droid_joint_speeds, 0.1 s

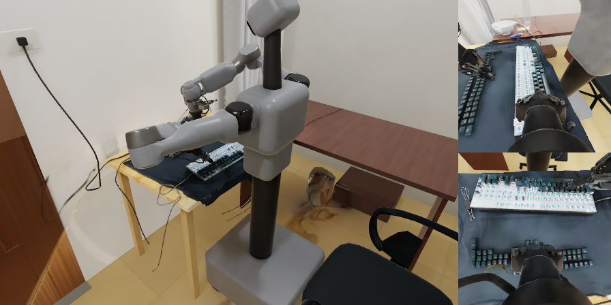R joints -140 -70 94 86 11 31 -70, 430 -26 18, -17 0 -98, 0 100 0, 20. L joints 146 12 -91 -129 -39 14 45, 240 93 35, -12 -64 -76, -98 19 0, 0. Camera -585 946 831, 55 -65 -53, -76 -65 0

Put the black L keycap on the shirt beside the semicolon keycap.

[0.53, -0.01, -0.08, 0.05, 0.51, 0.11, -0.19, 0.78, 0.00, 0.00, 0.00, 0.00, 0.00, 0.00, 0.00, 1.00]
